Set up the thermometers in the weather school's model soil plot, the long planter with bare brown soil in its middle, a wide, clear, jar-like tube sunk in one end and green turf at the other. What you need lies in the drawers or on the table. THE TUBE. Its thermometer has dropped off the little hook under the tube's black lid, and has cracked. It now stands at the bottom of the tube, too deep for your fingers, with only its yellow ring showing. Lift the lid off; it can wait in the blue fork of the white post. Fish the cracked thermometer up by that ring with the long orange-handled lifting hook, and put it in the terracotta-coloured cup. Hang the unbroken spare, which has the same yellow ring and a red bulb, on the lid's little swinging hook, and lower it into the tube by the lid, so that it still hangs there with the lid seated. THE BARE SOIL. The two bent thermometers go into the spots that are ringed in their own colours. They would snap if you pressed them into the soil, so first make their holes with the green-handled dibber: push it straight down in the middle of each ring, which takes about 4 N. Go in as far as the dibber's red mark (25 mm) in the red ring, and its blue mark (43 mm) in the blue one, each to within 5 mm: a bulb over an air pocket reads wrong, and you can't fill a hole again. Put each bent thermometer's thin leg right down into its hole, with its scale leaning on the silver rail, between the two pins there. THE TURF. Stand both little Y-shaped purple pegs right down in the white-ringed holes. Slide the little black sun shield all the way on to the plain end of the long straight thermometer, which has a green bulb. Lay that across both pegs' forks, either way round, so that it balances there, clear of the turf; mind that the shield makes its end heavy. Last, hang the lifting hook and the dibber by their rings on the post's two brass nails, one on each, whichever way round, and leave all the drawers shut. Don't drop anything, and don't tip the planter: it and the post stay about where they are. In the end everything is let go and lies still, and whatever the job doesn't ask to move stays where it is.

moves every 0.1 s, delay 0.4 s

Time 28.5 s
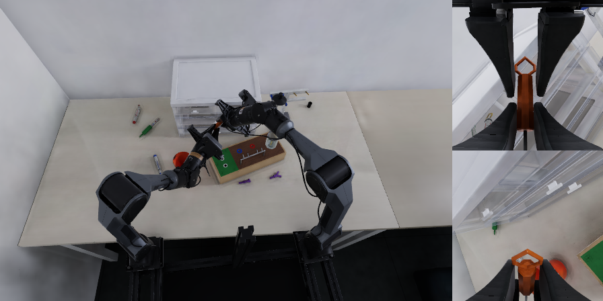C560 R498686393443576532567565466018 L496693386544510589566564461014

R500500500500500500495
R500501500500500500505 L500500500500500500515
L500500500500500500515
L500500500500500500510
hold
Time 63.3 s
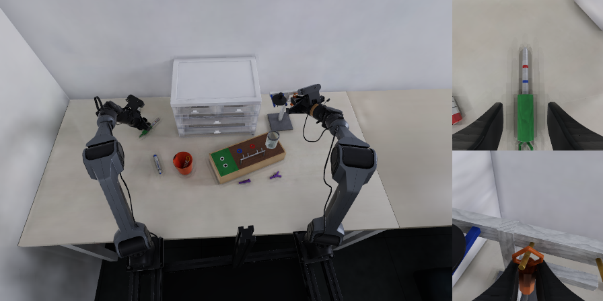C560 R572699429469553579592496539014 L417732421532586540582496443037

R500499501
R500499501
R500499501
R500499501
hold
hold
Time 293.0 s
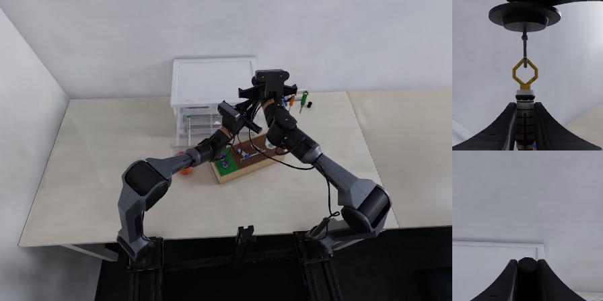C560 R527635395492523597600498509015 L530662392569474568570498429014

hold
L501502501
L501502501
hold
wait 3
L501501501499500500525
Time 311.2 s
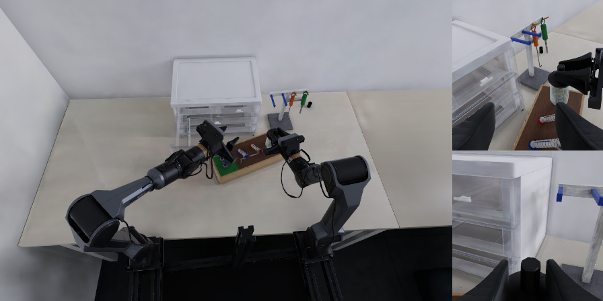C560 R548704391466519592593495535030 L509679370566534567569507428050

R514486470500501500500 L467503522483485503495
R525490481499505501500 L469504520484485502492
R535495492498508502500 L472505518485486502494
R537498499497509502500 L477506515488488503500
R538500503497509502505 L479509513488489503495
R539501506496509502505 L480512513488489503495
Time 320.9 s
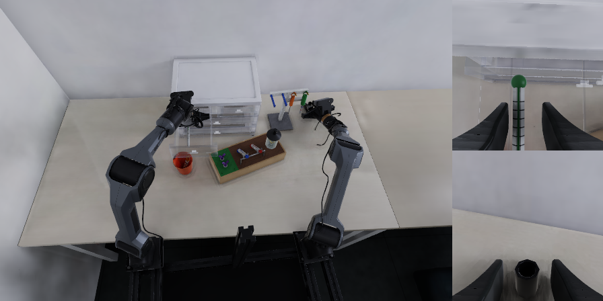C560 R604740456473538588595496530039 L471704404502589545599494508028

L498498500
L497498500
L498498500
L497498500
L497498500
L497498500
R500500501 L496498500
L494498499
L494498499
L495497500
R500499501500500500495 L497496500501500500495
R500499500500500500495 L498495500501500500495
R499499500500500500490 L499495500501500500490
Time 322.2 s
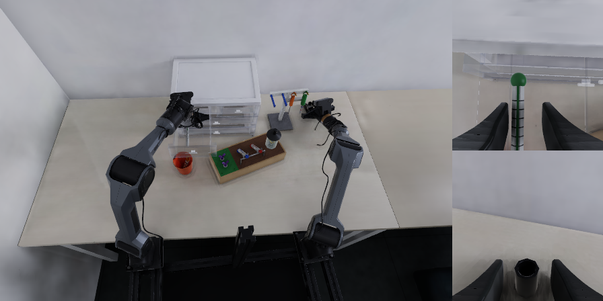C560 R604740456474538588595496530039 L470705404501590544600494508028

R499500500500500500490 L500495500501500500490
R499500500500500500490 L501495499501501500490
R500500500500500500490 L504495499501501500493
R500500500500500500490 L505495498501501500494
R500500500500500500490 L506495498501501500495
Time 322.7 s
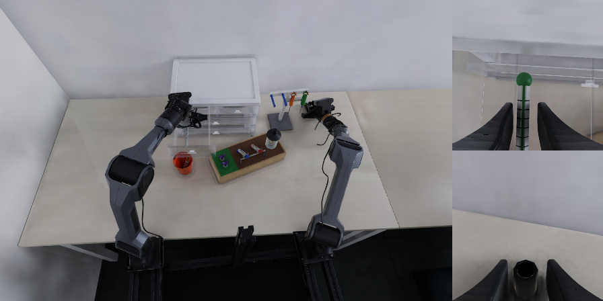C560 R604740457474538589595496530029 L468706404501590544599495509018

R500500500500500500491 L506495498501501500495
R500500500500500500495 L506495498501501500495
R500500500500500500495 L506495498501501500505
R500500500500500500495 L506495498
R500500500500500500505 L506495498
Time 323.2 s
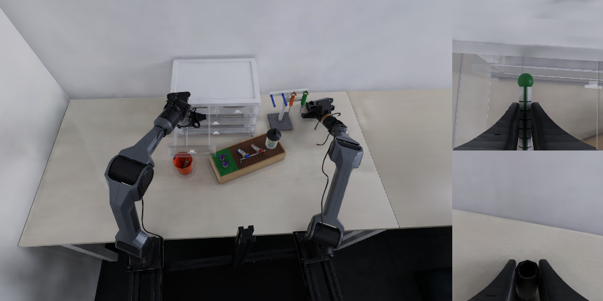C560 R604740457474538589595496530017 L467706404500590544599495510009

L506495498
L505495499
L505496499
L505496499
L505496499
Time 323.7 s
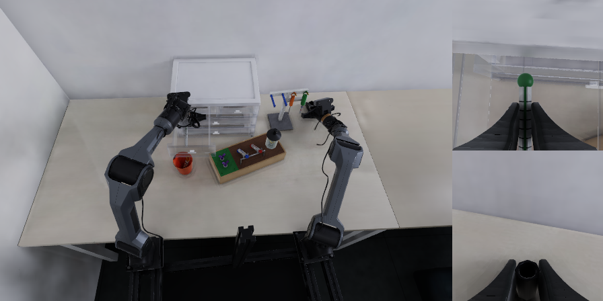C560 R604740457474538589595496530018 L467706404500590544599496509009

L504496499
L504496499
L504496499
L504496500
L504496499
L504496500
L504496500
R503492490 L504494499
R506484481 L504492499
R513477473500502501500 L503490499
R520469471502504501500 L503488499
R518470477503504501500 L504488500
R520469478504505501500 L504487501502501498500
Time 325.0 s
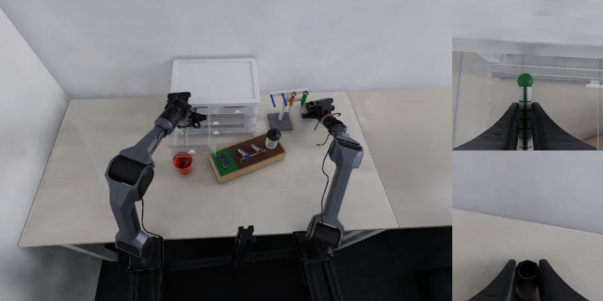C560 R604740455474539588595497530018 L467706404499590543600497509009

R521470476504506502500 L505486502503501497500
R524468473504507502500 L505485502503501497500
R520474479504505502500 L505486503503501498500
R519472478505506501500 L505484502503501498500
R518471475505506501500 L505482501503501498500
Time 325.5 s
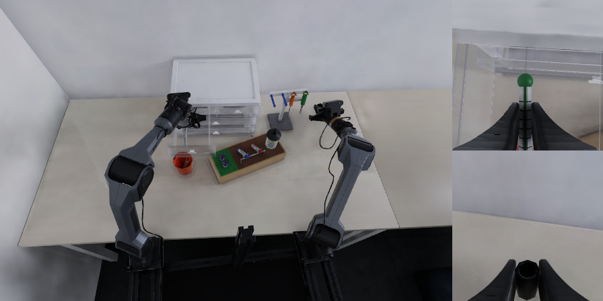C560 R611732446478540589597498524018 L467705403498591542599498510009

R519468470505507501500 L505481500503501498500
R516473477505506501500 L505483500503501498500
R502476475504504502500 L506482500502502498500
R488479471504503503500 L506481500502502498500
R480479466503503503500 L506480499503502498500
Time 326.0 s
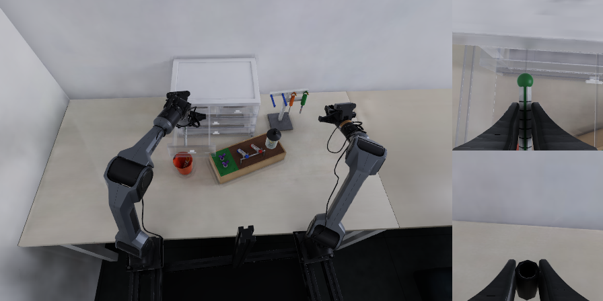C560 R619723436486537592599500515018 L467703402498591542599497510009

R473482469502502503500 L506479499504501498500
R467486474501500503500 L506477499504501498500
R462489477501499503500 L506475499504501498500
R469491484 L504478500504501498500
R470490483501500502500 L504477501505501498500
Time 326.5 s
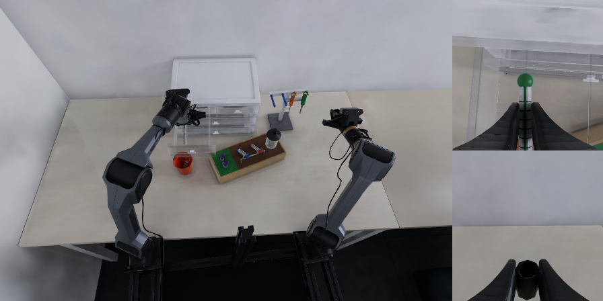C560 R618716425492536593600503508018 L467699401498591542599497510009

R469489479500501502500 L504476501506501498500
R465488475499502502500 L504473501507501499500
R473491481 L503476502506501499500
R475491480499503501500 L503475502506501499500
R475490476498504502500 L503475501506501498500
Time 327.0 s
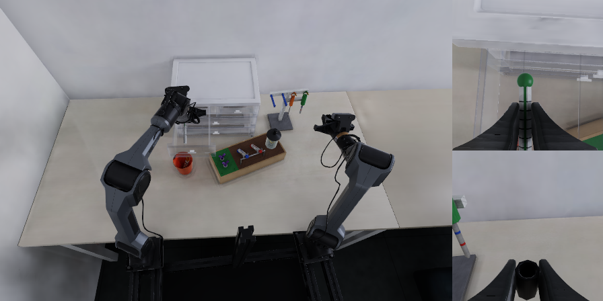C560 R606713416491537592599507507018 L467694400499590544599497510009

R471488471497505502500 L503472500507501498500
R477491478498503501500 L503476501506501498500
R478490477499503501500 L506477499505502497500
R477489474499503502500 L509478497504503495500
R473487469498504503500 L512477494504504494500
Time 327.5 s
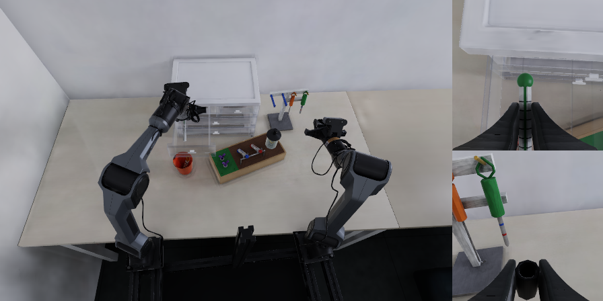C560 R594709406493540591599510504018 L468688400499588548600496509009

R479490477499503502500 L511480495503504494500
R480491476499502503500 L514484493502505493500
R478490473499502504500 L516487492500506491500
R473488469499502505500 L518488490499507489500
R479491476500501504500 L515490492500506491500
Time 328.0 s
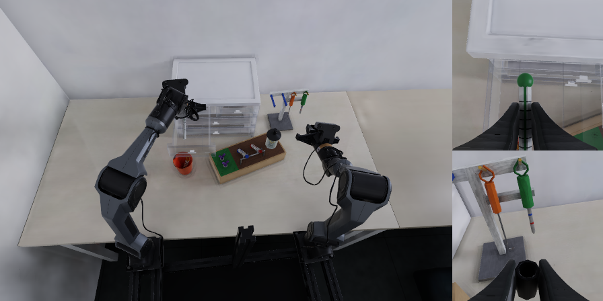C560 R584704396495542591599512500018 L469682399502586551600493507009

R480491476500500505500 L515491491500506491500
R478490473501499506500 L514492491500506491500
R472488469501498508500 L516492491499507489500
R479492476500498506500 L514491495500505491500
R480492476500497507500 L515491495501505490500
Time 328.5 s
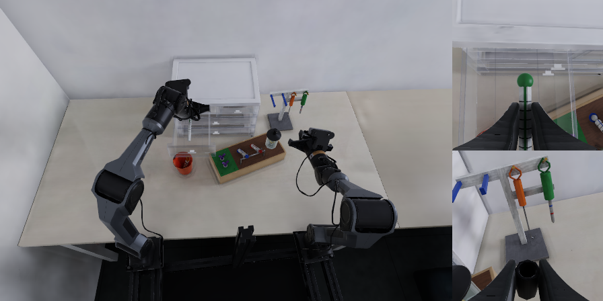C560 R574699386494543590598518498018 L475679394514587548599484501009

R478491474500496509500 L515491494501505490500
R472489469501494511500 L517490492501506488500
R479492476500496509500 L514490495502505490500
R479492476500495510500 L515490495501505490500
R477491474500493511500 L516490494501505489500
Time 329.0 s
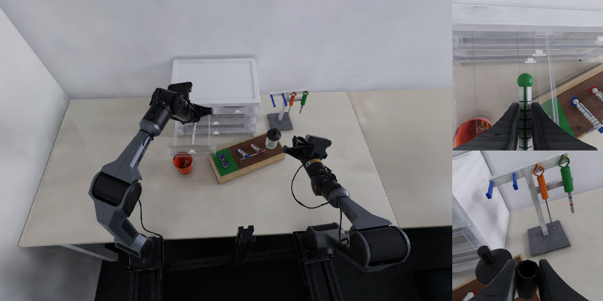C560 R565694376487541590596527501018 L480679390526587542596474495009

R475490472500492512500 L517489492500505488500
R473490470498491513500 L519489491500506486500
R472490469497490515500 L521489490500506485500
R476492474497491512500 L518489492501505487500
R476492474497490512500 L519489491501505486500
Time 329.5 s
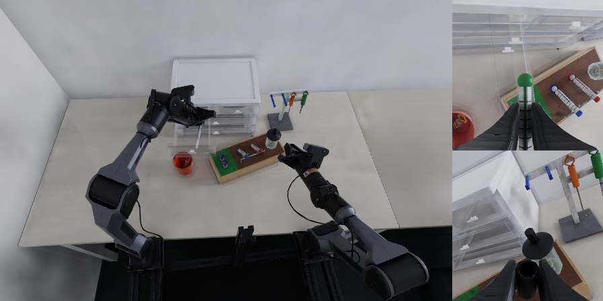C560 R556689365473538589590542510018 L485679385538585537592462490009

R474491472496488512500 L520489490500505485500
R479492477497490510500 L517489493501503487500
R478491476495490511500 L518488492500503487500
R475488474494488513500 L520488490500503486500
R480489479495491510500 L517488493501503488500
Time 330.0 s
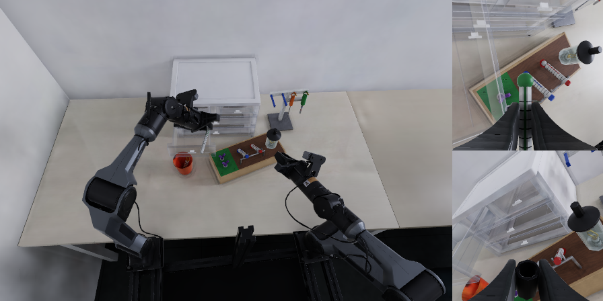C560 R546684354453534582578559520018 L492678380554579529584448486009

R478487478494490510500 L518488492500503487500
R475486476492488511500 L520488490500503485500
R480488480494490509500 L517489493500502487500
R478489480492489508500 L518489492500502487500
R474488478489487509500 L521488490499502485500
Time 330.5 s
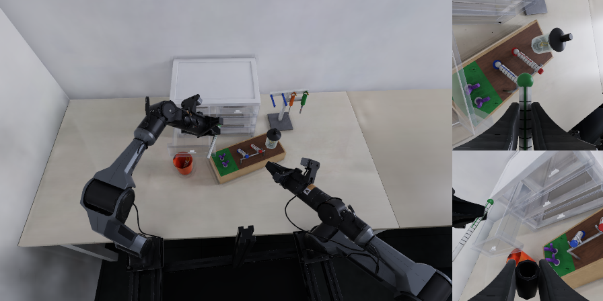C560 R537680344436532570564572526018 L498677374567571522575435484009

R467487476486485509500 L523488486498502484500
R464490477483484508500 L525488483498503483500
R462493480482484506500 L520488483499502485500
R460494481482484505500 L515488485500501488500
R459494484481485505500 L509488486501500491500
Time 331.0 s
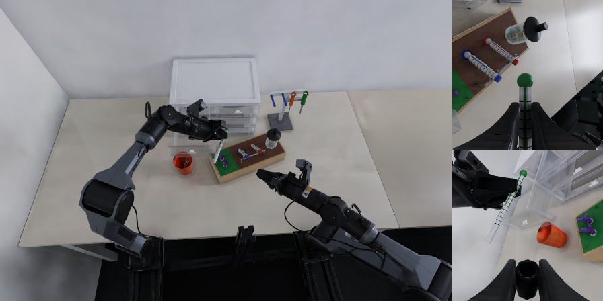C560 R528675335421531554550583526018 L505676369578560516562423486009

R458495486481486504500 L505489487502499493500
R457496486480486504500 L501490488502499495500
R458496486480487504500 L499491489503499496500
R471497490487491503500 L499491494503499497500
R475497491489492503500 L499491495503499497500
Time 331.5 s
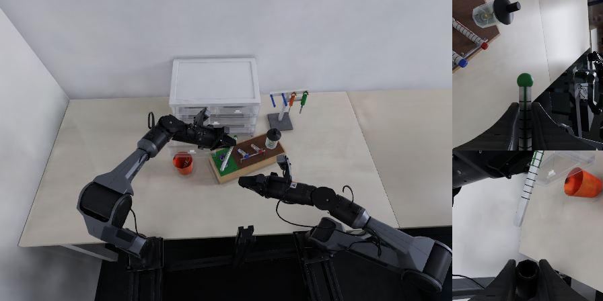C560 R513672328410535527539591511018 L510674362587549510550414488009

R476498492490493503500 L499491496503498497500
R476497492490493503500 L499492495503498498500
R479498493491493503500 L499492497503499498500
R487499495494495502500 L498492496503499498500
R494499496498497501500 L497493494502499498500
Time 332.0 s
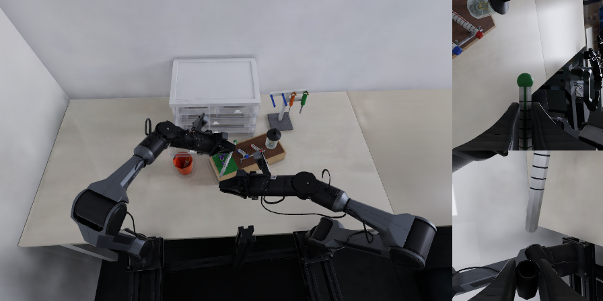C560 R499672325407536506536593495018 L509674357588547510548413488009

R498499498 L497493493502499498500
L499493496502499498500
L499493497502499498500
L499493496502499498500
L498493495502499498500
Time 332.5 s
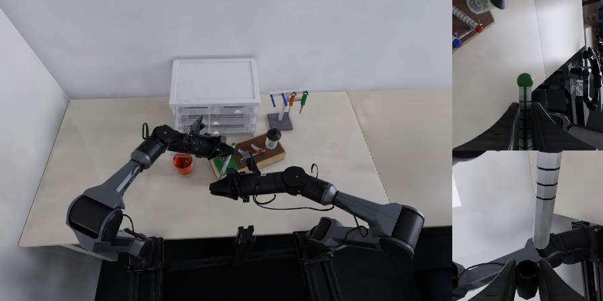C560 R493672323406534497534593487018 L508673354588547510548413488009

L498493495502499498500
L500493498502499498500
L501493500502499498500
L501493501502499498500
L501494501502499498500
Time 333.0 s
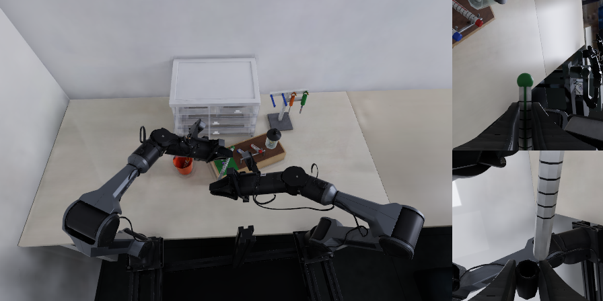C560 R493672323406534497534593488018 L507673351588547510548413488009

L502494501502499498500
L502494502502499498500
L502493502502499498500
L502493502502499498500
L502493502502499498500
L502493502502499498500
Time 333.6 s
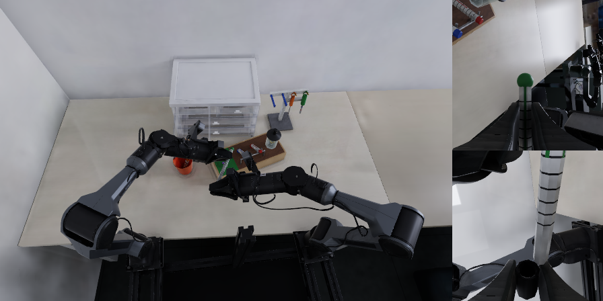C560 R493672323406534497534593488018 L507673350588547510548413488009

L502493502502499498500
L501493503502499498500
L501495503
L501496502
L500497502
L500497502
L500497502
L500497502
L500497502
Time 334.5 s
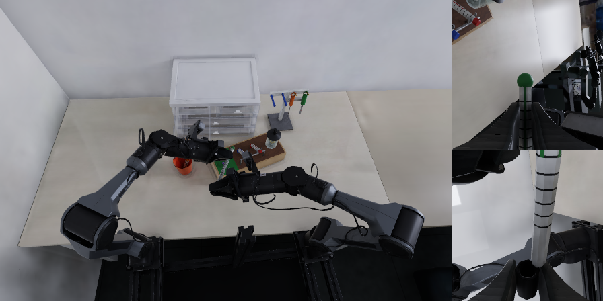C560 R493672323406534497534593488018 L507672350588546511547413487009

L500497502
L500497502
L500498502
L500498501
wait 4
R501502501
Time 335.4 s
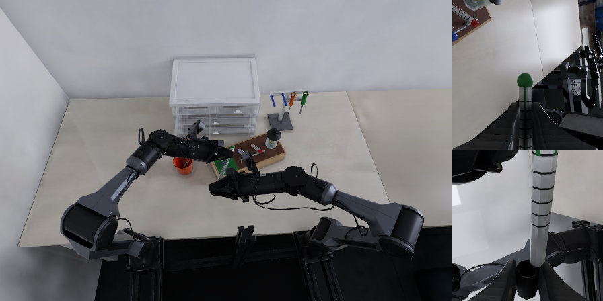C560 R493672323406534497534593488018 L507672350588545512546412486009

R501504502
R502505502
R503507503
R503507503
R503506502
R503506501
R503505501
R503505501
R502505501
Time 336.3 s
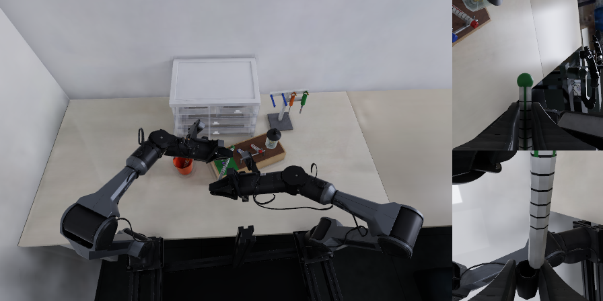C560 R493672323406533496533594489018 L507671350589545512546412486009

R502504502
R502504502
R502504501
R502505501
R502505501
R502505501
R503505502
R502505501
R502504501
R502503501
R502503501
R502503501
R502503501
R501503501
R501502501
R501502501
R501502501
R502502501
R502502501
R502503502
R503503503
R503503503
R502503501
R501503500
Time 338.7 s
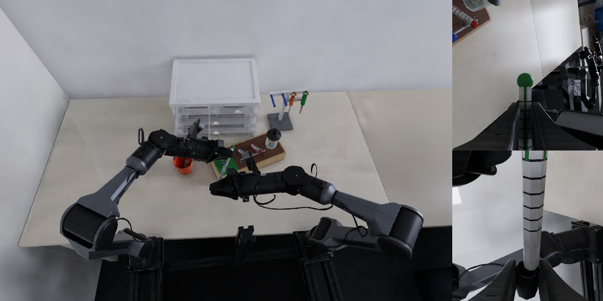C560 R493673323406534496534593489018 L507671350589545512546412486009

R501503500
R501503501
R501503500
R501503500
R501503500
R501503500
R501503500
R501502501
R501502501
R501502501
R501502500
R501502500
R501502500
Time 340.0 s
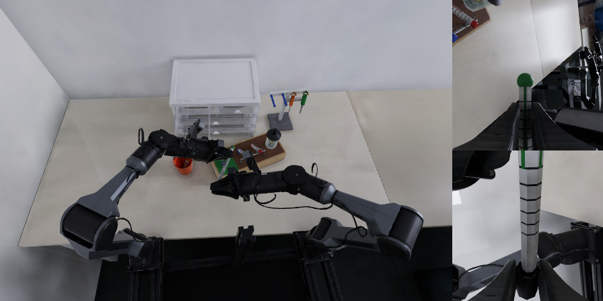C560 R494673324406534496534593489018 L507671350589545512546412486009

R501502500
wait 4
R501500502
R501500503
R501499503
R501500503
R501500505
R502500506
R502500507
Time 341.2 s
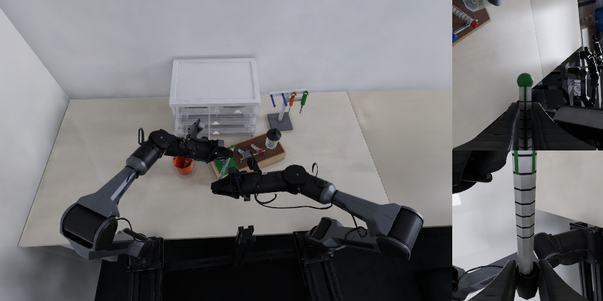C560 R494674325406534496534593488018 L507671350589545512546412486010

R503500508
R502500508
R501500508
R501500507 L500501498
R501500507 L500501498
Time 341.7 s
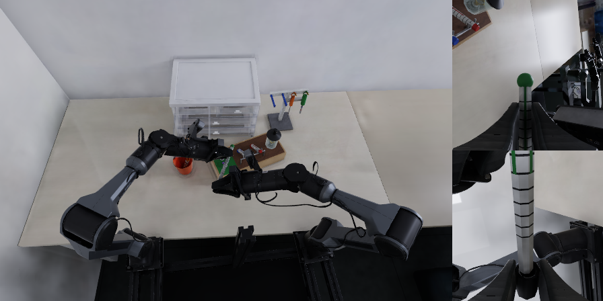C560 R495674325406533495534593488018 L507671351588545513546412487010

R501500506 L500501498
R501500506
R501500506
R501500506
R501500506
R501500506
R500500504
R500500501 L500501502
L500501502
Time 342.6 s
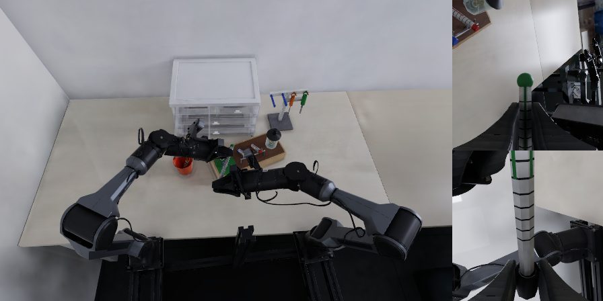C560 R495674326406533494534593488018 L507671351588545513546412487010

L500501502
L500501502
R499500498 L500501502
R500500502 L500501503
R501500504 L500501502
R501499503 L500501502
R501499503 L500500502
R501499503 L500500502
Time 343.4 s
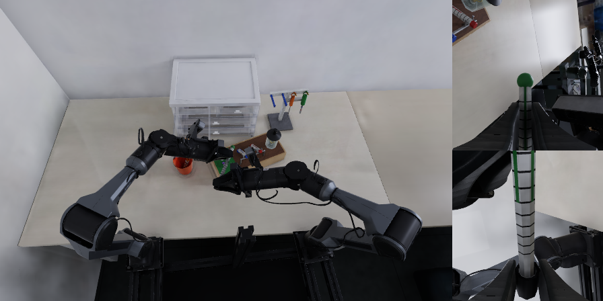C560 R495674328406534497534593488018 L507671350589545512546412486010

R501499502 L500500502
R502498503 L500500502
R503498505
R502498505
R501499504
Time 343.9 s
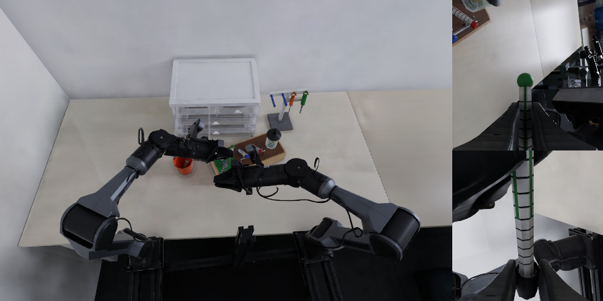C560 R496674330406534497534593487018 L507671350589545512546413485010

R501499504
R501499504
R501499504
R501499504
R501499504
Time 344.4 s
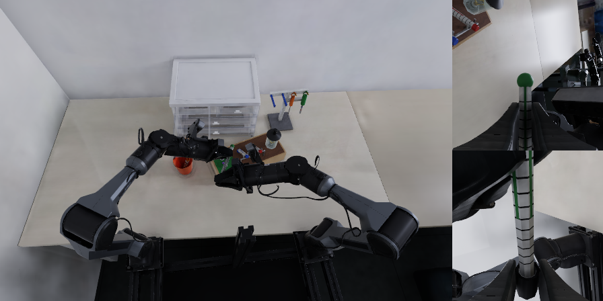C560 R496674330406534495534593487018 L507671351588545513546412486010

R501499503
R501499503
R500499502
R500499502
R501499502
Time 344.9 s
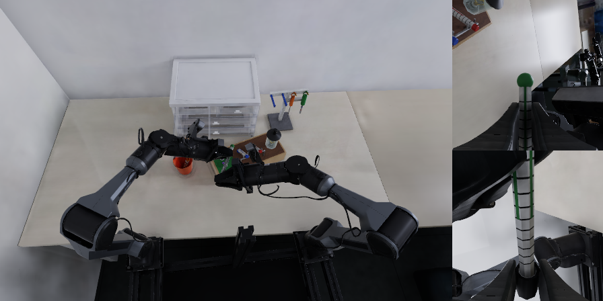C560 R496674330406534494534593488018 L507671351588545513546412486010

R501499502
R500499502
R500499502
R501499502
R501499502
R500499502
R501499504
R501499505
R502498506
R502498507
R502498507
R502498507
R502499507
R501499507500503500500
R501499507500503500500
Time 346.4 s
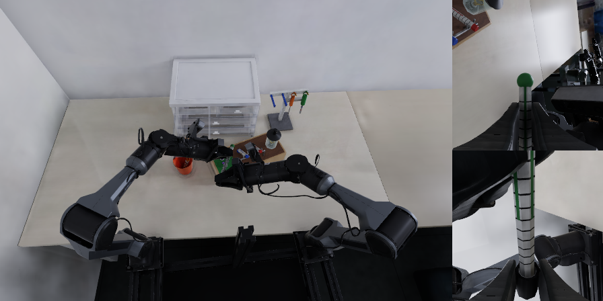C560 R497673330406534493534593488018 L507671351589545513546412486010

R501499507500503500500
R501499507500503500500
R501499506500503500500
R501499507500503500500
R501499506500503500500
R501499506500503500500
R501499506500503500500
R501499506500503500500
R502499506501503499500
R502499506502502499500
R501499507503502499500
R501499507504501499500
R501499506503502499500
R501499506503502499500
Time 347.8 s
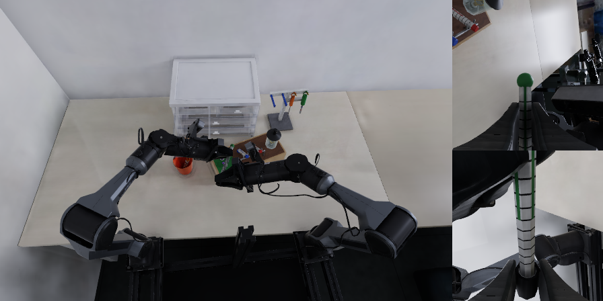C560 R497673331406534492535593489018 L507671351589545513546412487010

R501499507502502500500
R501499506
R501499506502502500500
R501499506502502500500
R501499506502502500500
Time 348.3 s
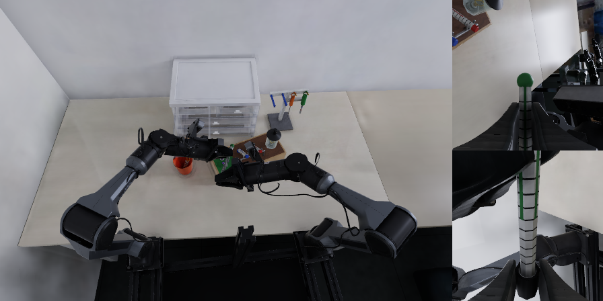C560 R497673331407536492536593491018 L507671351589545513546412487010

R501499506502502500500
R501498506502502500500
R501499506
R501499506
R501499506
R501499506
R501499506
R501499506
R501499505501502500514
R501499504501502500507
R500499500501501500518
R497500484499495501514 L500496509501495499500
R503497478498493501511 L500495511501494498500
R509495476498492501500 L500496509501495498500
R511495475497492501500 L500496509501495498500
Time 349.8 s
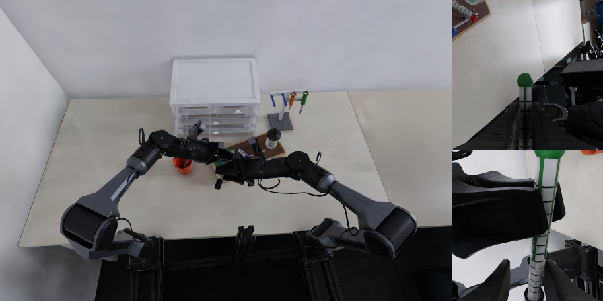C560 R498673337407536502536593491030 L507672348588546509547413485010

R509498472496491500500 L500495509501495498500
R507500471496491500500 L500494509501495498500
R506501471496491500500 L500494509501495498500
R505501472496490500500 L500494509501495498500
R505501473496490500500 L500494509501495498500
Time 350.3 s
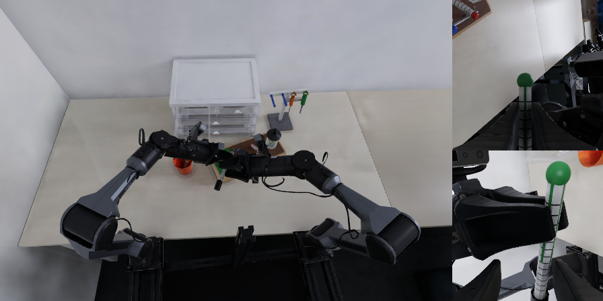C560 R502671338407535505535593492043 L507673348588546508547413485010

R505501473496490500500 L500494509501495498500
R503501473496491500500 L501495508500496498500
R500503473496491500500 L501497505
R498504474496491500500 L500498503
R497504475496491500500 L500498503
